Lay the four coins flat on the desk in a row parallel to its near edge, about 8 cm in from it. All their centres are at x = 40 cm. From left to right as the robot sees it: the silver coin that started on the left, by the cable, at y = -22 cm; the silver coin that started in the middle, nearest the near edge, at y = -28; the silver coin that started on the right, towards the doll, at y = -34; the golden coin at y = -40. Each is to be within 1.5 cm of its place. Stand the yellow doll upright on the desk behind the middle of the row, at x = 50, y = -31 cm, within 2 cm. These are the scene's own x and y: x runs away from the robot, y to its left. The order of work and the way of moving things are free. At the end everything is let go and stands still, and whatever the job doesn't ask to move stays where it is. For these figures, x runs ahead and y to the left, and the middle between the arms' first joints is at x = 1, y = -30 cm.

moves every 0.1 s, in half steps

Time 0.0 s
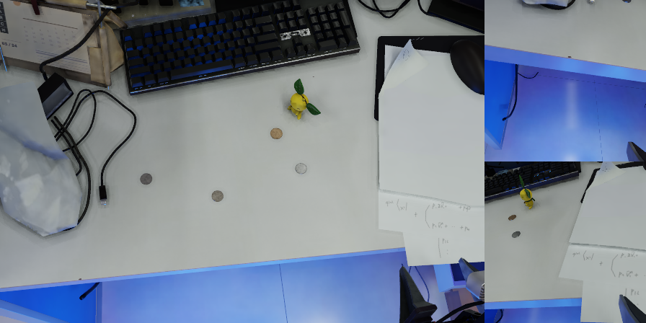C567 R562663282477533591596525515088 L440680258502557582597479512088

R480504509495494495500
R461506518487488490500
R436498530486482484500
R422490542487480482500
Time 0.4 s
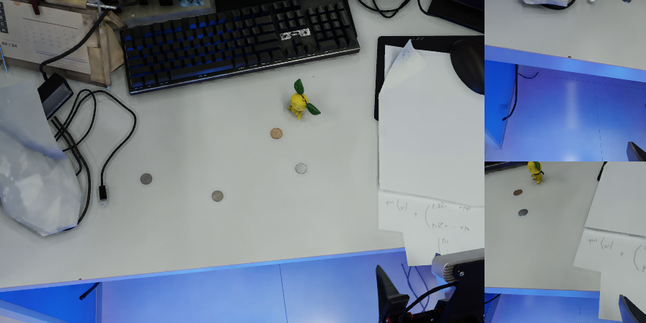C567 R556667284473546585596520520088 L440680258502557582597479512088

R416494545485478479484
R416496545483476479484
R416504543481476479480
R414508541479474478487
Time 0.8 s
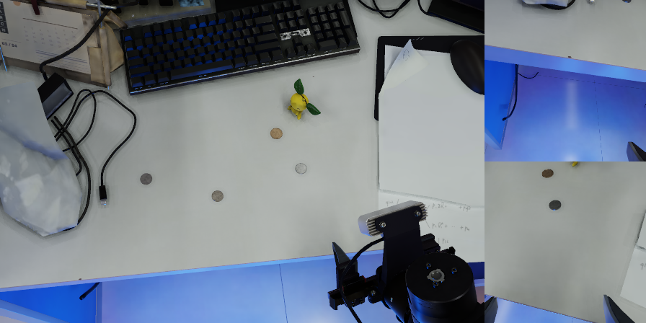C567 R538668293468563571594509534065 L440680258502557582597479512088

R415514535475474478482
R416516533474474475487
R416518531474474475482
R418518529474472475487
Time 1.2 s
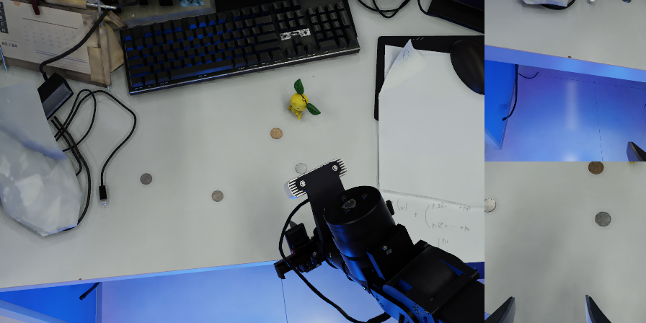C567 R521670301469578554588502547042 L440680258502557582597479512088

R420520527472472475490
R421520525472472475500
R423520524472472473500
R425518522472474473500
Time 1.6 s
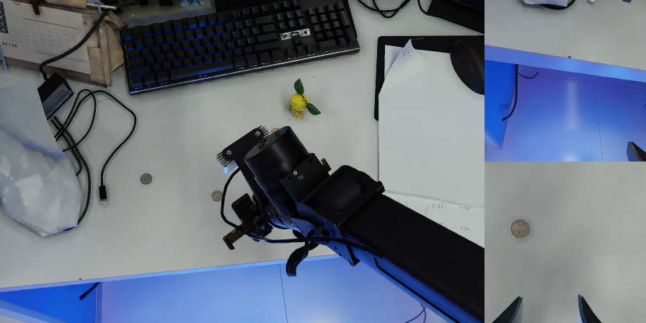C567 R505673309474590536579499561035 L440680258502557582597479512088

R441514515477480480500
R456514507482484485500
R471508501489490492500
R480504501494496497500
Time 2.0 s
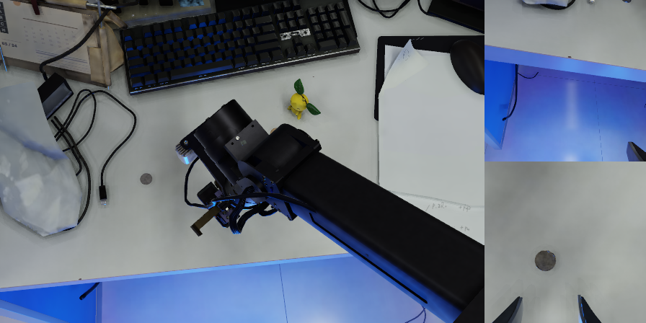C567 R496676311478594525574499568035 L440680258502557582597479512088

R488500498
R494500497
R501498496
R501498496
R499498494
R499498494
R499498496
R499498496
R494516499
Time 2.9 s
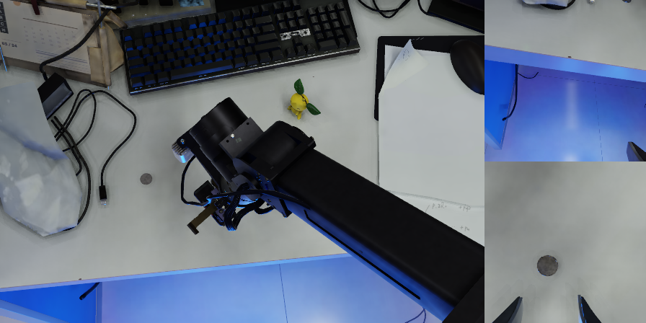C567 R495676312479594525573499568035 L440680258502557582597479512088

R487534504
R485544506
R485544506
R487532504
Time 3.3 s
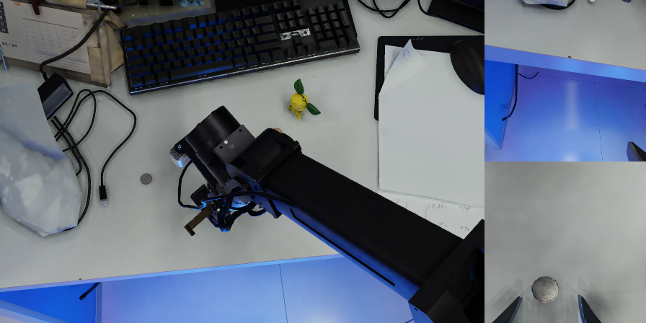C567 R494684313479595524573499568035 L440680258502557582597479512088

R492524501
R496516499
R498516498
R501516496
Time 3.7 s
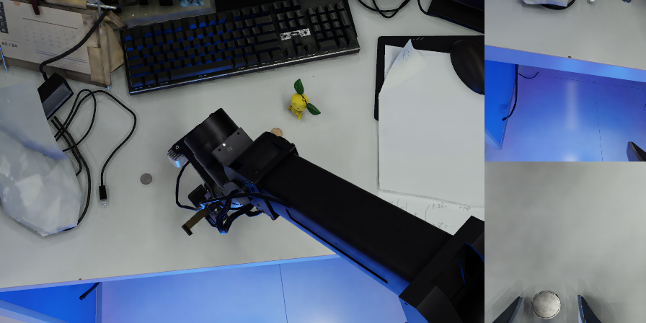C567 R492686314477594526573499568035 L440680258502557582597479512088

R503514494
R503514492
R503514492
R503514492
R503514492
R503514492
R503514492
R503516492497500495466
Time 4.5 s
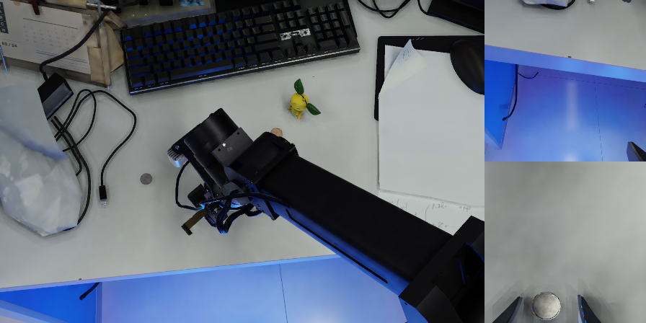C567 R492686314476594525573500568028 L440680258502557582597479512088

R503516492497500495466
R509514495499500494481
R511514496497502495484
R511496496497502495484
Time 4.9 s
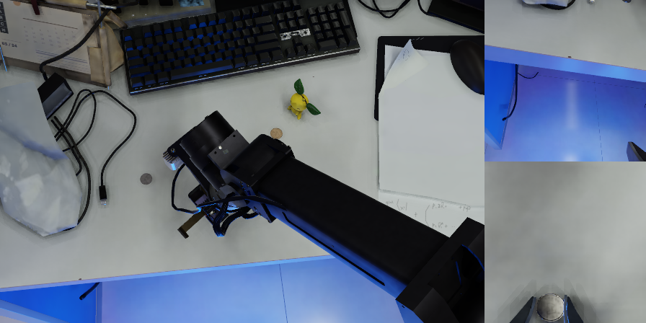C567 R491686313476594525573500569018 L440680258502557582597479512088

R509476495497500495484
R494468475497494493490
R472464459500486498490
R470486459500486500490
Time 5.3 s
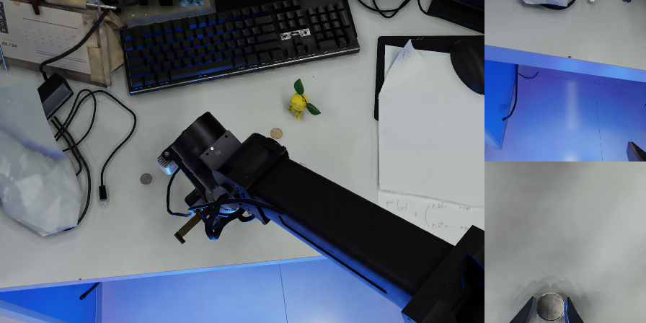C567 R489682309478595523570499571018 L440680258502557582597479512088

R477510470500490500490
R492520485
R499522496
R498516498
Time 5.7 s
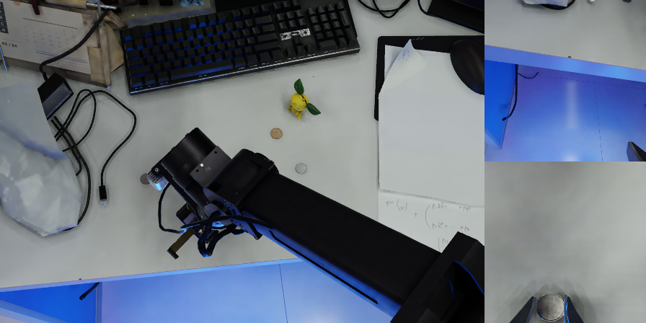C567 R487685306477595522568499573018 L440680258502557582597479512088

R498512498
R500508498
R503508496
R503506496
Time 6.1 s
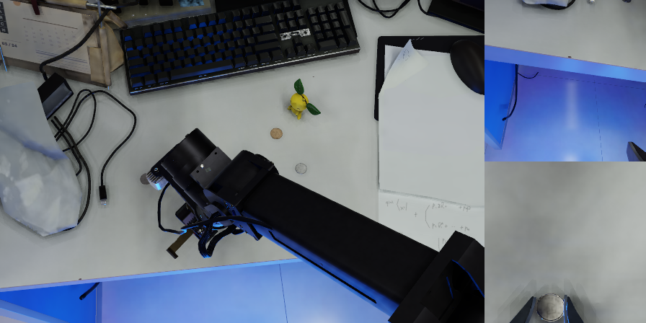C567 R486686307476594523568499573018 L440680258502557582597479512088

R503506496
R503506494
R503506494
R503506496
R503506496
R503506494
R503506494
R503506496
R503506496
R503506496
R503506494
R503506494
R503506496
R503506496
R503506496
R503506496
R503506496
R503504496498500500515
R503500496498500500515
R500482498498500498511
R497466495
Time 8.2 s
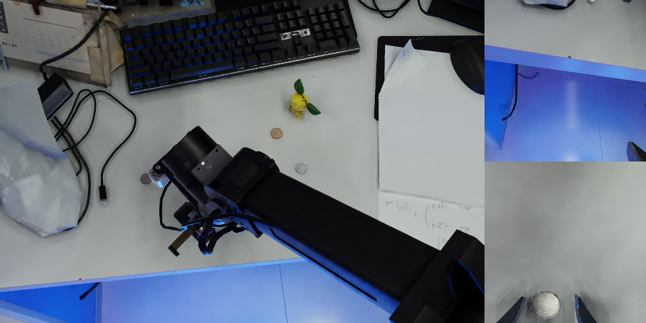C567 R487685307478595523568499573031 L440680258502557582597479512088

R470452511505496507505
R446446530512496516505
R421462546517496521508
R408482552518496523506
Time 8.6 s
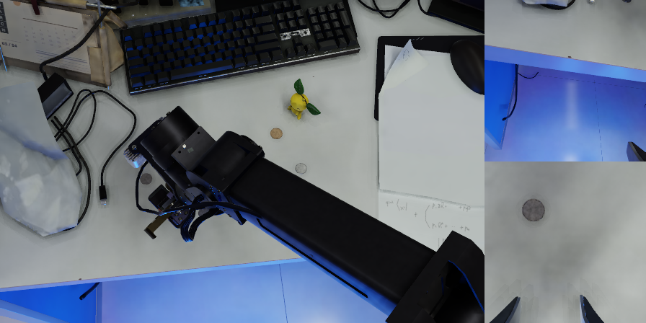C567 R476678314469590529567499574039 L440680258502557582597479512088

R415508547517496521500
R428518541515496519500
R455524527510498512500
R475522516507498507500
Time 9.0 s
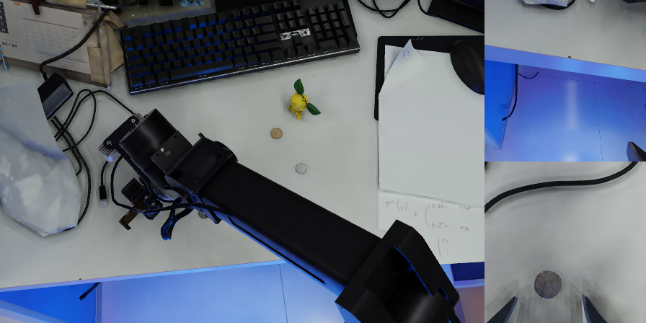C567 R465685320461585534566499575040 L440680258502557582597479512088

R487514508503500505500
R491510505
R496512501
R500514500
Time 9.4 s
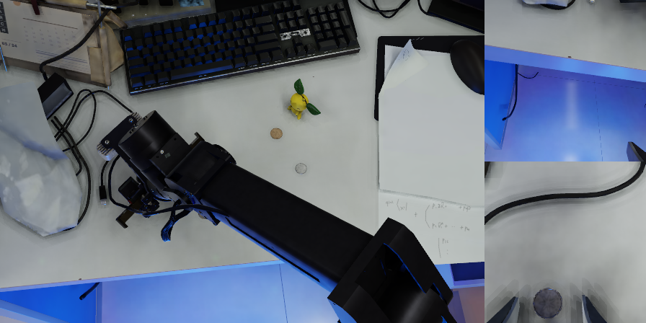C567 R463685322458583536566500576040 L440680258502557582597479512088

R503514496
R505514495
R507514495
R507514495
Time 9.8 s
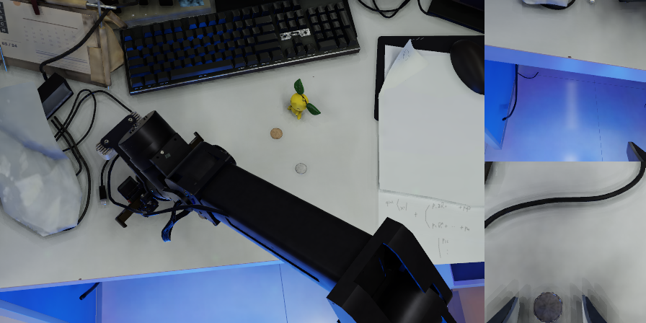C567 R463685322458583537566500576040 L440680258502557582597479512088

R507514493
R507514493
R507514493
R507514493
R507514493497500495460
R507516493497500495460
R511514496499502494475
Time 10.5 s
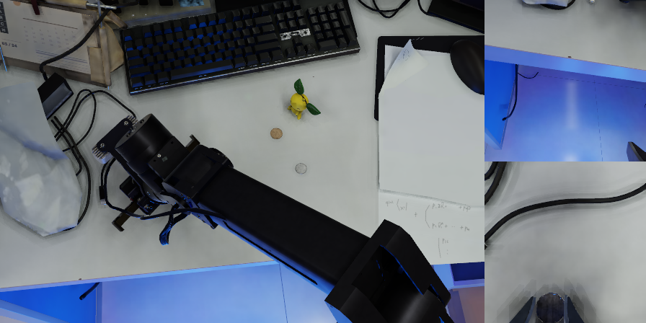C567 R461685320456583536564501577018 L440680258502557582597479512088

R514514500499502494484
R516496501499502494484
R516476499499502494483
R531466471497500493490
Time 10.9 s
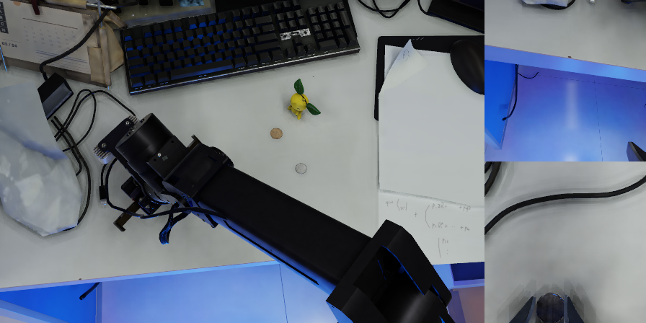C567 R464685319459584535565500576018 L440680258502557582597479512088

R540454444499496496490
R533462433502494502490
R526480429505492505490
R516504450505494505490
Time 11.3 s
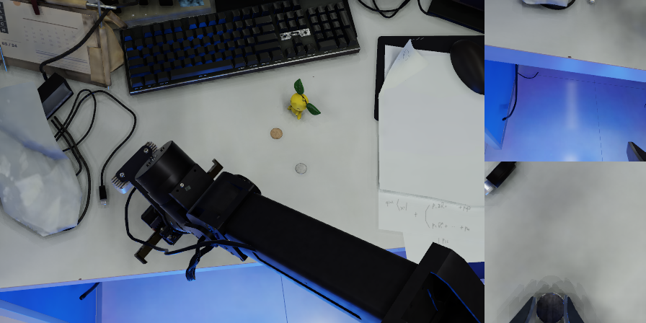C567 R472683306460586532562500578018 L440680258502557582597479512088

R506512475505496505490
R497508493505498505490
R495502503503500505490
R498504502
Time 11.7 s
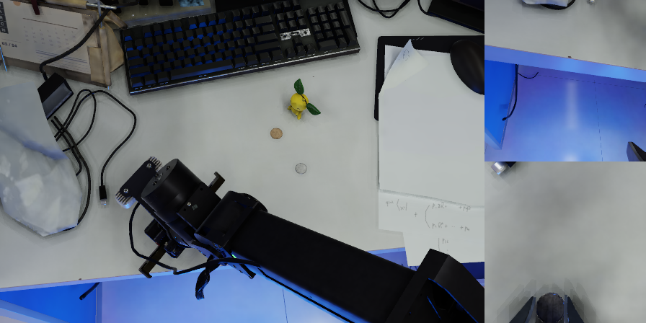C567 R472685304457584533561500579018 L440680258502557582597479512088

R500508500
R500506500
R502506498
R505506497
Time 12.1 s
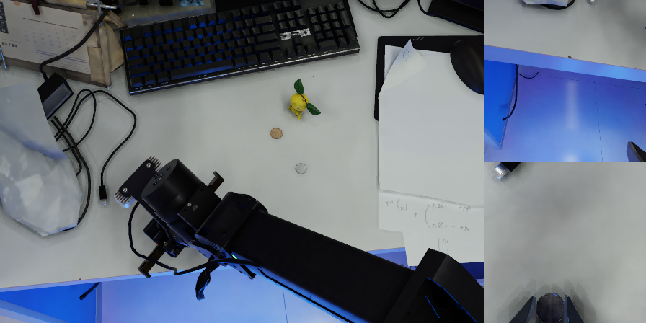C567 R471685304456583534561500579018 L440680258502557582597479512088

R503506496
R505506497
R505506497
R505508497
R505506497
R505506497
R505506497
R505506497
R505506497
R505506497
R505506497
R505502497498500498514
R503500496498500498514
R506480499498500498511
R511460498
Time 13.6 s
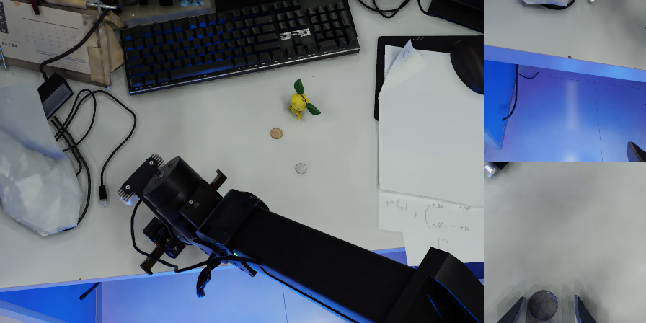C567 R473685305459585534562499578030 L440680258502557582597479512088

R541450511494508497500
R564440531494516497500
R591454550492524497506
R603474550491528494506
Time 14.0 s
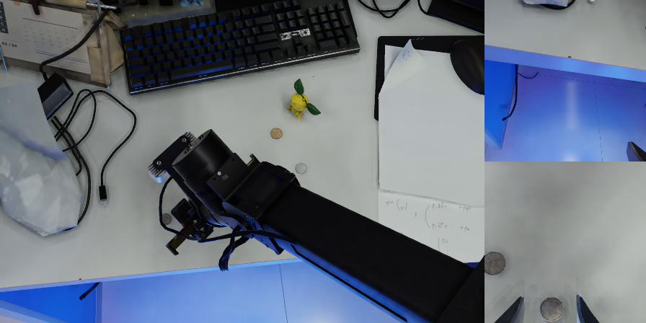C567 R488679310467589533571500571034 L440680258502557582597479512088

R606484546489528494507
R604482546491528494500
R604482548491528494500
R604482548491526492500
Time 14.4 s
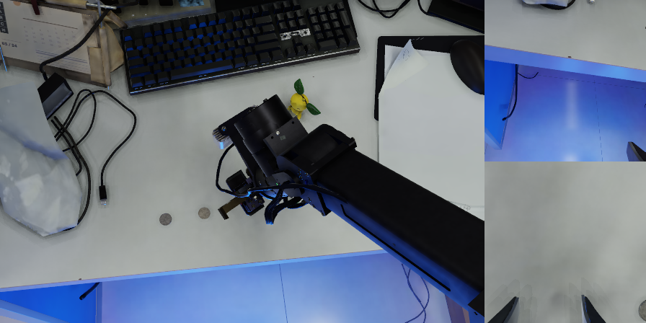C567 R509679319480593530583499556040 L440680258502557582597479512088

R596492544491524494500
R586502543495520495500
R552518527498510500500
R524530516
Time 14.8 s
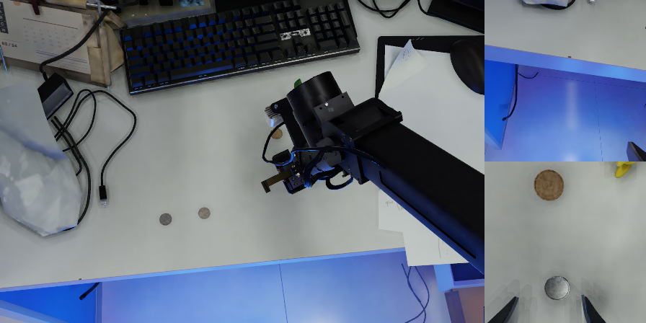C567 R526683324488595527589498545040 L440680258502557582597479512088

R500526510
R492516511505496505500
R490508511505498505500
R493510507
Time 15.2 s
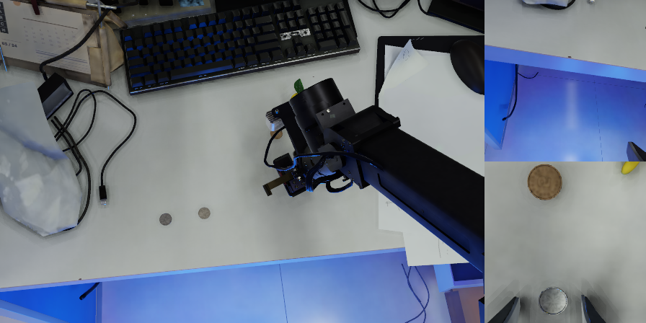C567 R525686325486595529589499546040 L440680258502557582597479512088

R495510505
R495510503
R498508502
R498508502
R498510502
R498510502
R498508502
R498508502
R497510504
R495508505
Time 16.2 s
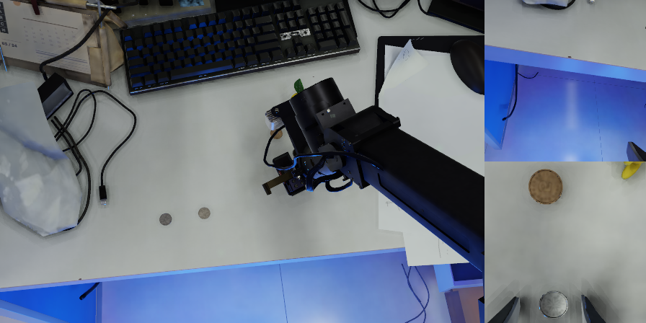C567 R525686326485595529589500546040 L440680258502557582597479512088

R497510504
R498510502
R498510502500500500461
R498510502500500498461
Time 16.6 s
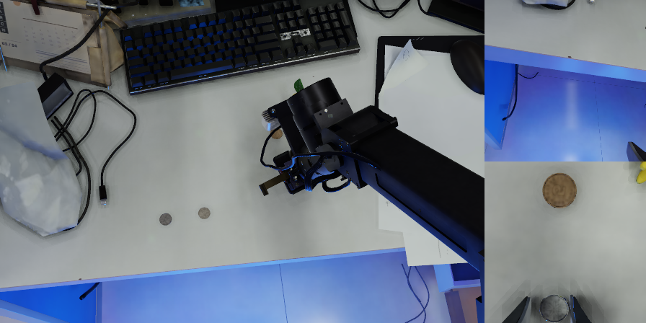C567 R523686325483594528588502547021 L440680258502557582597479512088

R507510505503502494476
R513508508503502494484
R513490506503502494484
R513470506503504494484
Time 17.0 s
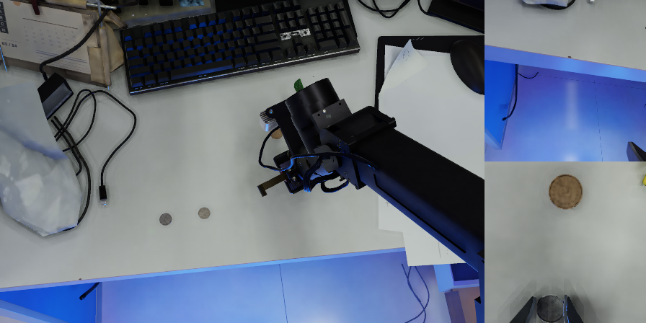C567 R523686325484595528588502547018 L440680258502557582597479512088

R490452488501496494490
R458434471502486498490
R421444452506476503490
R405468440506472503490
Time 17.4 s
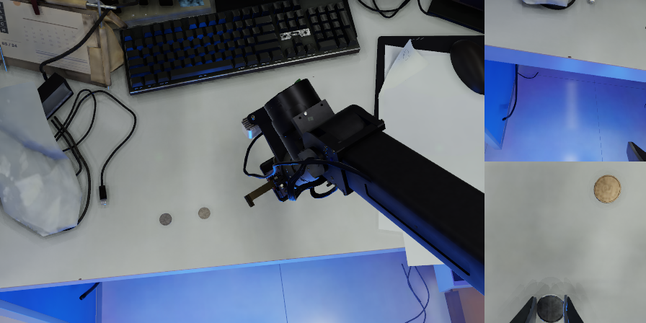C567 R515679318484595526583499555018 L440680258502557582597479512088

R412494443504474503490
R423504451504478503490
R450514473504486503490
R469526491504492503490
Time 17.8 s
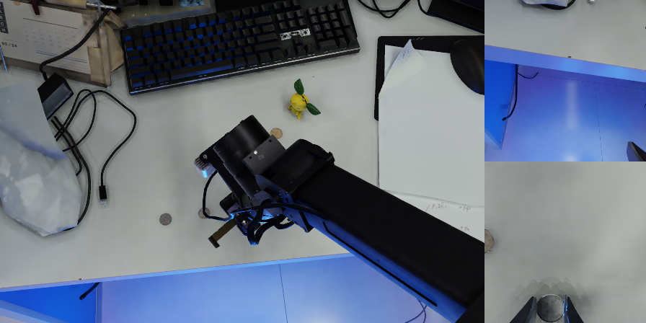C567 R503683308481596522575500566018 L440680258502557582597479512088

R487522504504498503490
R490514509505500505490
R490504509505500505490
R492506509505500505490
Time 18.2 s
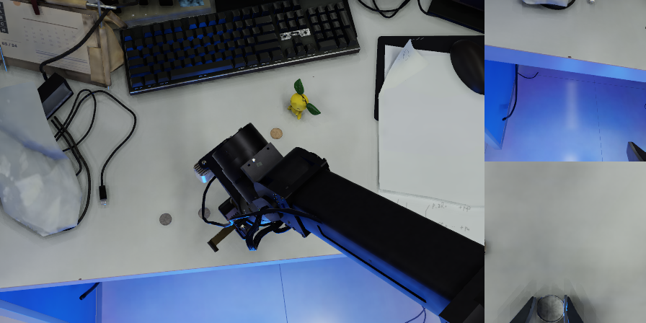C567 R502686308480595523575500567018 L440680258502557582597479512088

R495504505
R495504505
R495504503
R495504503
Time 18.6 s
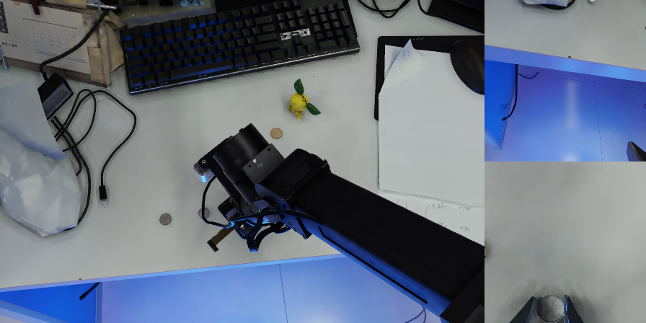C567 R502686308479595524575500567018 L440680258502557582597479512088

R495504503
R497504504
R497504504
R495504503
R495500503502500500515
R495498503502500500515
R499478506500500500511
R497460504
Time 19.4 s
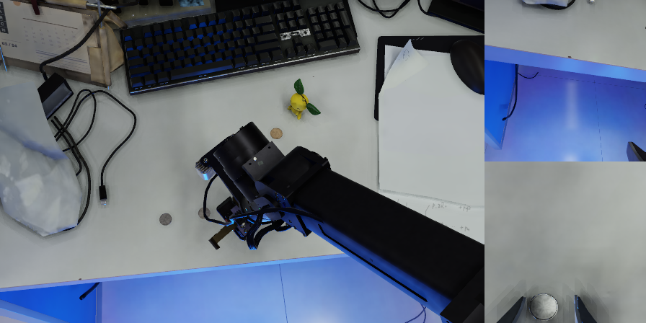C567 R503685309482595524575498566031 L440680258502557582597479512088

R516438525509506510507
R534422550522514516507
R558430580529522521513
R568448592533524522510
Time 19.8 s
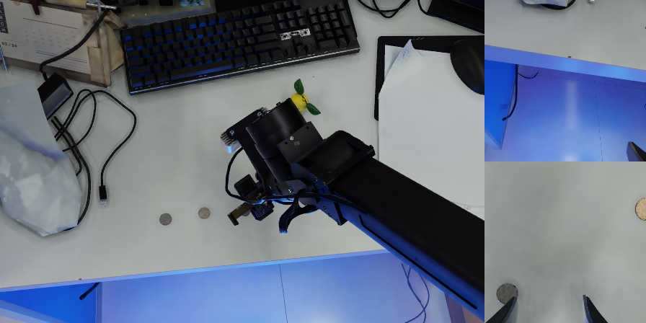C567 R512676317477591535582498557044 L440680258502557582597479512088

R573460597533524522514
R571454599537522522510
R559454599535520522505
R545458595533518520500
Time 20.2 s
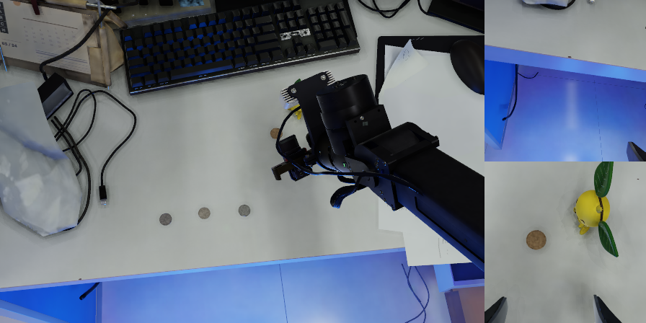C567 R527672334476581554590498543055 L440680258502557582597479512088

R517470580528512517500
R497484564520508513500
R486486546513504508500
R482480538509502506500
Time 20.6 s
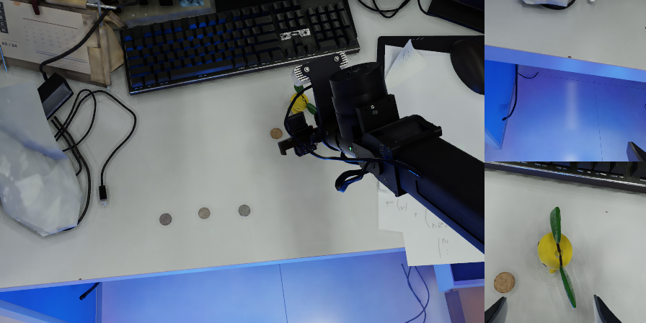C567 R528673344475575561592499538055 L440680258502557582597479512088

R486478524507500505500
R491480515507500505500
R494482511506500503500
R496482512506500503500
R496482510506500503500
R496480510506500503500
R496480510506500503500
R496480510506500503500
R496480510508500503500
R494480509508500503500
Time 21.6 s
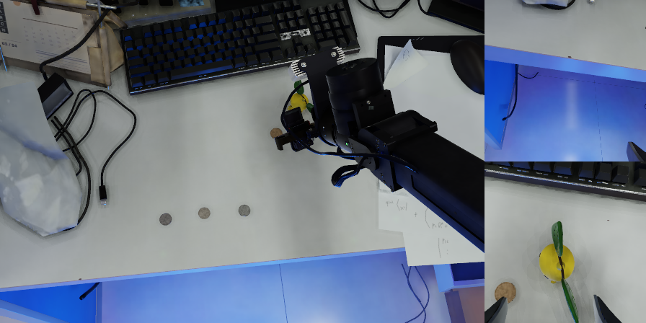C567 R527673345475575562593499538055 L440680258502557582597479512088

R494482509506500503500
R497482508
R497484508
R497484508
R497484508
R497484506
R497486506
R497486506
R497486506
R497486506
R497486506
R497486506
R497486506
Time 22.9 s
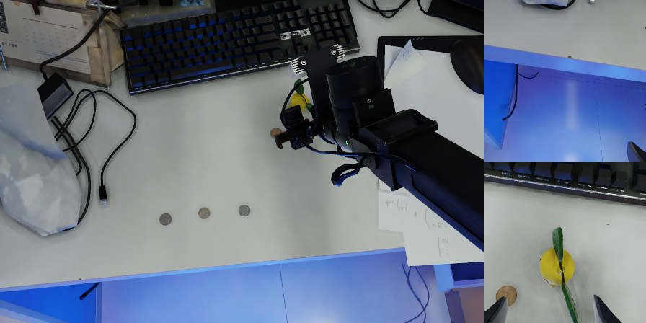C567 R527672346475574563593499538055 L440680258502557582597479512088

R497490504
R497492504
R499492504
R495510515
R491528529
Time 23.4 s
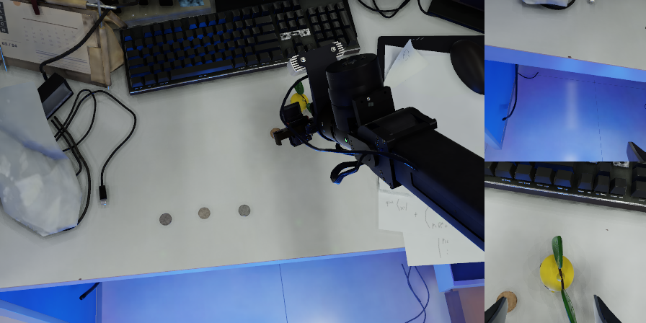C567 R526673348474573564593499538055 L440680258502557582597479512088

R488540537
R488542537
R489530531
R490520523
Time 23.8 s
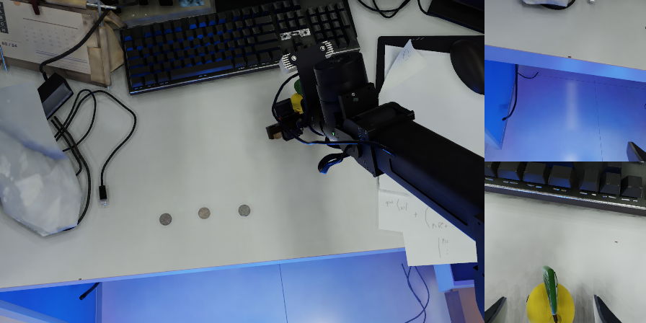C567 R524680354475573563593500538055 L440680258502557582597479512088

R493514517
R494510513
R497506508502500500484
R497502504502500500484
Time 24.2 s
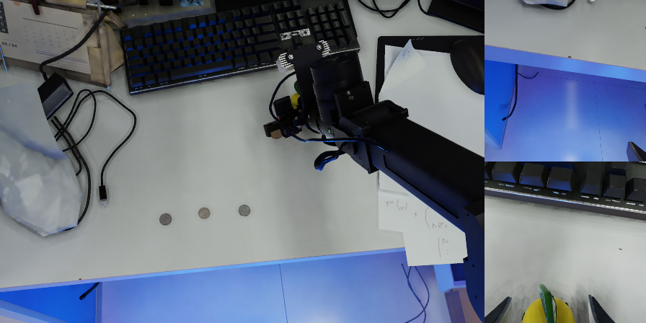C567 R524681355474573564593500538044 L440680258502557582597479512088

R497502504502500500471
R498504502500500500478
R498504502500500500471
R500504500500500500475
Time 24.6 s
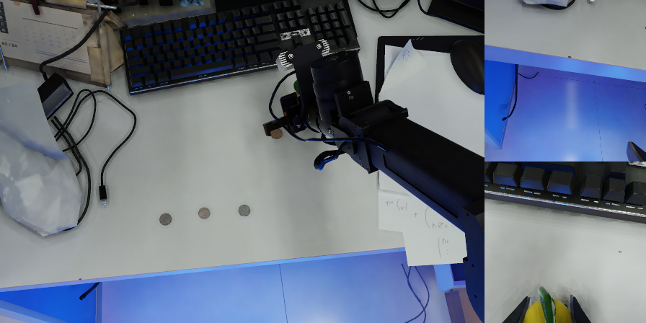C567 R524681356474572564593500538025 L440680258502557582597479512088

R498486498500500500477
R494468497500500500477
R467458480500492500477
R437456465502486500490
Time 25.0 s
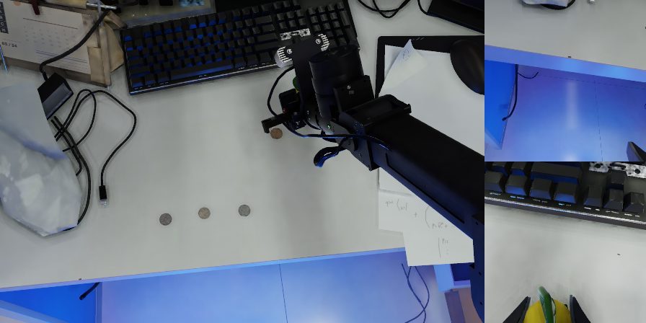C567 R521677354473573563592500539025 L440680258502557582597479512088

R411476449500480500490
R402492441498476500490
R404498442500478500490
R404496444500478500490
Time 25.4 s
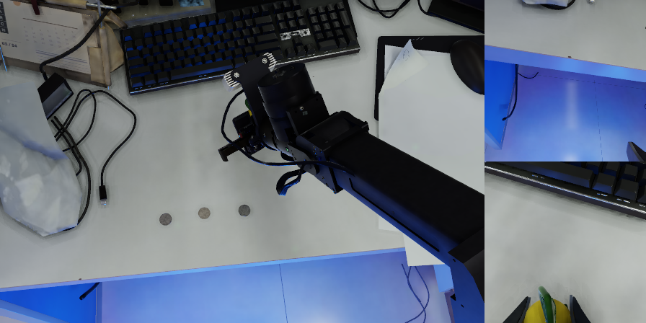C567 R502675342464573558585500553025 L440680258502557582597479512088

R415500451502480500490
R424506457502482500490
R450522471500488500490
R468532485500494500490
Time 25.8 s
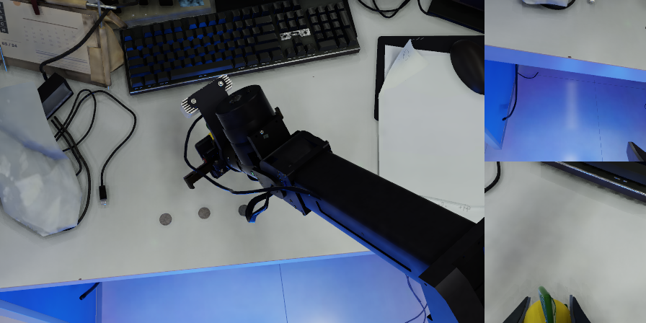C567 R489677335457573554579500562025 L440680258502557582597479512088

R488528496
R496524499
R498518500
R498516502
